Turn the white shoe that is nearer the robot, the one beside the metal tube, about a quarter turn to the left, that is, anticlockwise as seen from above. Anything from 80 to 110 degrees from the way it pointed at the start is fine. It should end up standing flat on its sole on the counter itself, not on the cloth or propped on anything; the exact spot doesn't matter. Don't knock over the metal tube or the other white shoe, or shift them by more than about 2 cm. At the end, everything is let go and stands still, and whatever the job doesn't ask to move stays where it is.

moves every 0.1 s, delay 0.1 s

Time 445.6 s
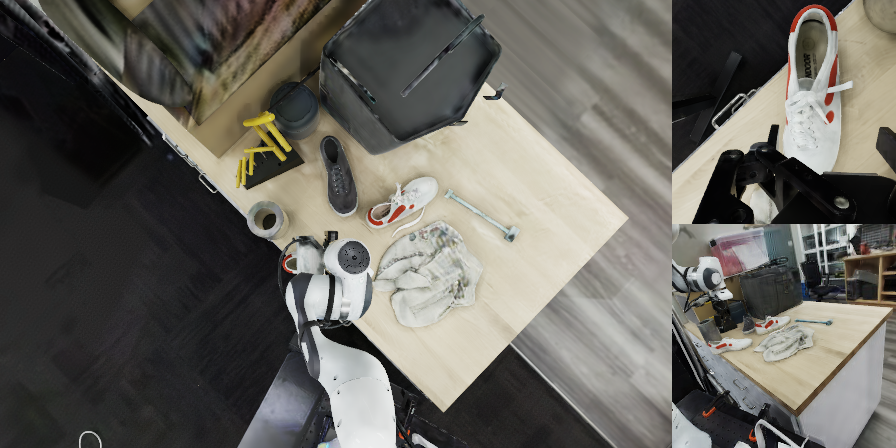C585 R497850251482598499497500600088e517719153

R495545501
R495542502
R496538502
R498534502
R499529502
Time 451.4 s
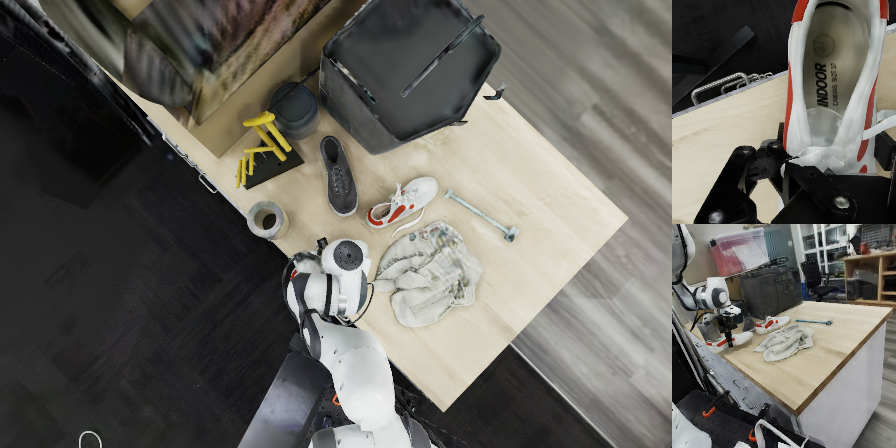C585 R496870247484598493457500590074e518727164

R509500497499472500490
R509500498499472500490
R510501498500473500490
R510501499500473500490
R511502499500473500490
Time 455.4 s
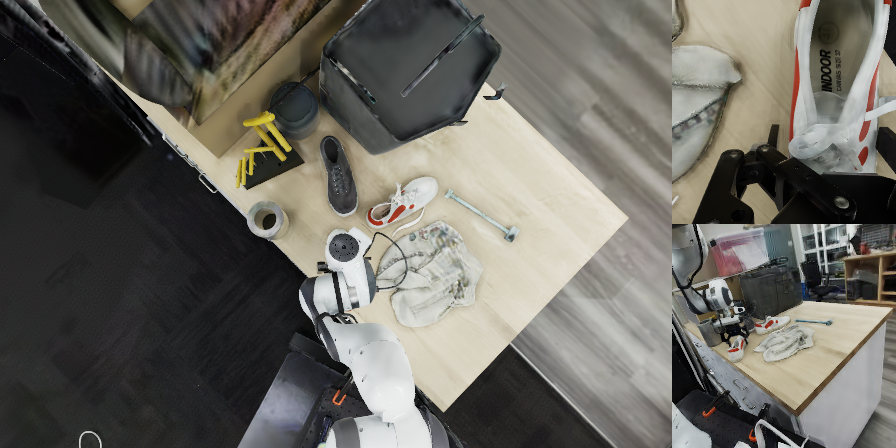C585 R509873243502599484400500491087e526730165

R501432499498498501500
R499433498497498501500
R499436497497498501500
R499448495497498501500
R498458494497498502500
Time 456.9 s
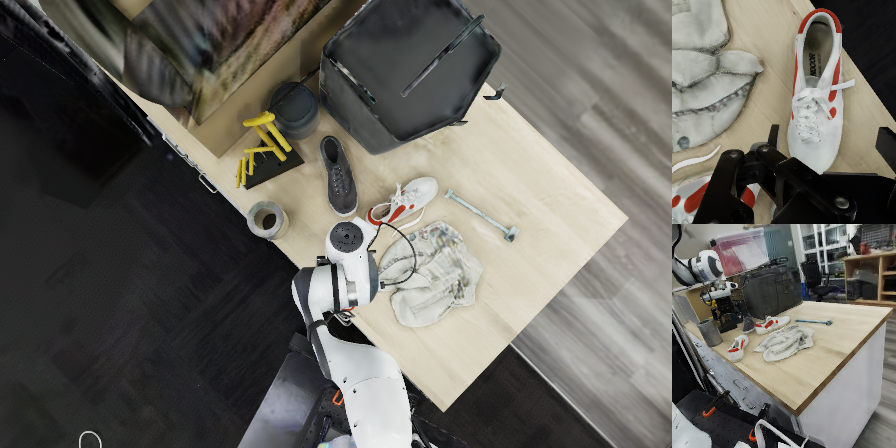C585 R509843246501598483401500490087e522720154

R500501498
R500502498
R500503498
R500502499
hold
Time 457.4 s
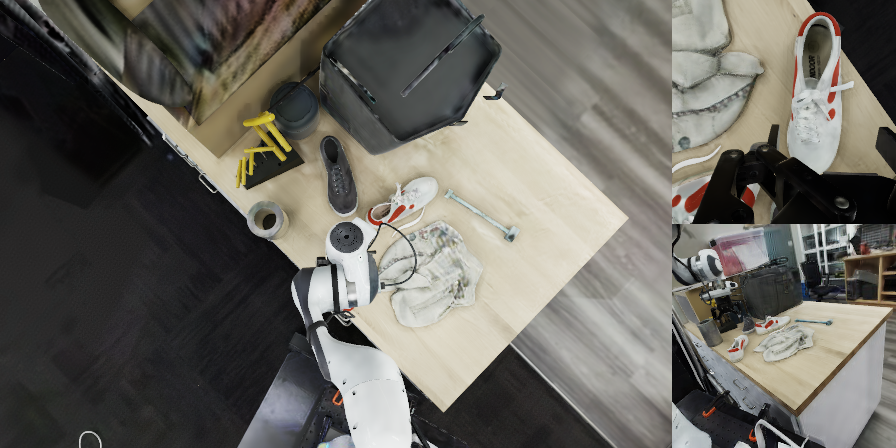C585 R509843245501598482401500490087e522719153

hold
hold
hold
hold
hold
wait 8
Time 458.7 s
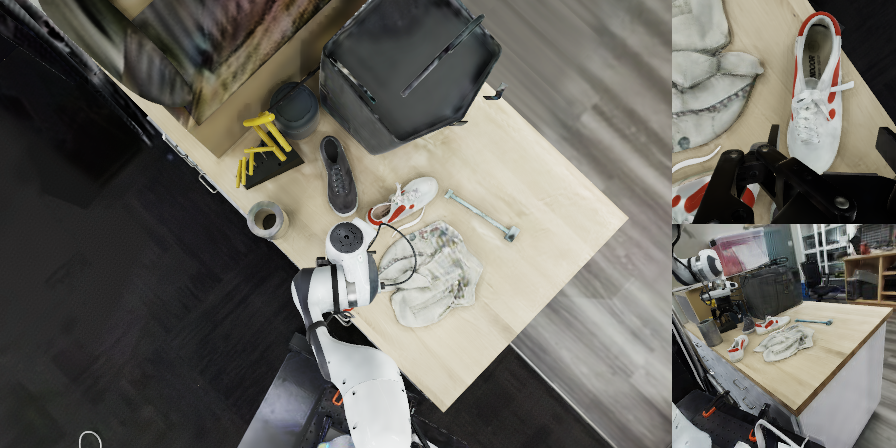C585 R509843245501598483401500490087e522719153

done
